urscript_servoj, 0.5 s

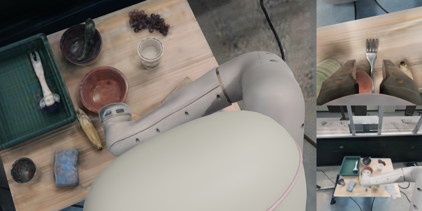R joints -19 48 80 111 -52 68 -84, 378 23 73, 2 0 -100, 21 98 0, 49. Camera 122 33 1277, 27 -12 -96, -41 -91 0
servoj([-0.3273, 0.8330, 1.4010, 1.9430, -0.9020, 1.1920, -1.4694])
rq_move(174)

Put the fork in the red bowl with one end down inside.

servoj([-0.3065, 0.8523, 1.3977, 1.9535, -0.9250, 1.1866, -1.4364])
rq_move(176)
